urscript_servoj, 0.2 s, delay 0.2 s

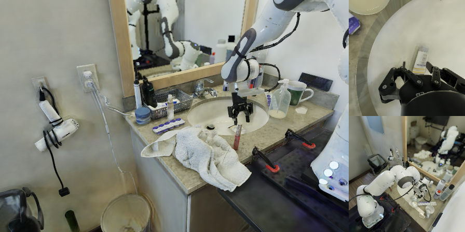R joints -22 53 3 -102 -6 131 -4, 480 -172 -91, -40 9 -91, 20 98 1, 72. Camera -99 622 503, 72 -46 -51, -54 -84 -1
servoj([-0.3763, 0.9266, 0.0482, -1.7799, -0.1071, 2.2892, -0.0741])
rq_move(45)

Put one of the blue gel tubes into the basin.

servoj([-0.3778, 0.9241, 0.0486, -1.7809, -0.1159, 2.2912, -0.0527])
rq_move(47)
